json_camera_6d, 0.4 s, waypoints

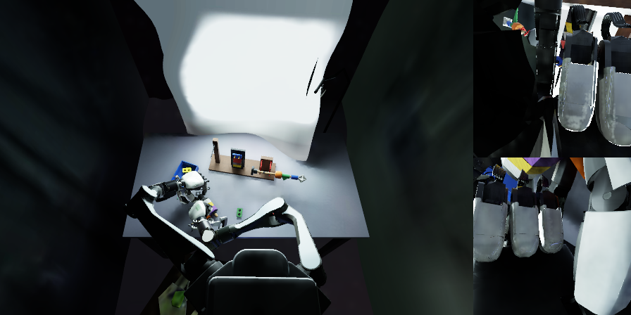R -136 287 1257, -11 54 83, 56 73 -40, 14, tips 43 96 71, 45 55 77, 22 79 11, 36 77 -2, 48 77 -19. L -177 195 1307, 45 77 46, 71 -62 33, 24, tips 20 -98 80, 21 -47 81, 16 -73 18, 32 -72 8, 49 -71 -4. Camera 1248, 0 -51 -86
{"right": {"position": [-0.136, 0.287, 1.257], "rotation": [0.822, -0.422, 0.382, 0.559, 0.726, -0.401], "gripper": 0.014, "thumb": [0.043, 0.096, 0.071], "index": [0.045, 0.055, 0.077], "middle": [0.022, 0.079, 0.011], "ring": [0.036, 0.077, -0.002], "little": [0.048, 0.077, -0.019]}, "left": {"position": [-0.177, 0.195, 1.307], "rotation": [-0.537, -0.176, 0.825, 0.712, -0.619, 0.331], "gripper": 0.024, "thumb": [0.020, -0.098, 0.080], "index": [0.021, -0.047, 0.081], "middle": [0.016, -0.073, 0.018], "ring": [0.032, -0.072, 0.008], "little": [0.049, -0.071, -0.004]}}

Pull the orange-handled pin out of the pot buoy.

{"right": {"position": [-0.152, 0.299, 1.250], "rotation": [0.808, -0.421, 0.413, 0.575, 0.715, -0.396], "gripper": 0.000, "thumb": [0.043, 0.096, 0.071], "index": [0.045, 0.055, 0.077], "middle": [0.022, 0.079, 0.011], "ring": [0.036, 0.077, -0.002], "little": [0.048, 0.077, -0.019]}, "left": {"position": [-0.175, 0.195, 1.307], "rotation": [-0.537, -0.156, 0.829, 0.703, -0.626, 0.338], "gripper": 0.010, "thumb": [0.020, -0.098, 0.080], "index": [0.021, -0.047, 0.081], "middle": [0.016, -0.073, 0.018], "ring": [0.032, -0.072, 0.008], "little": [0.049, -0.071, -0.004]}}
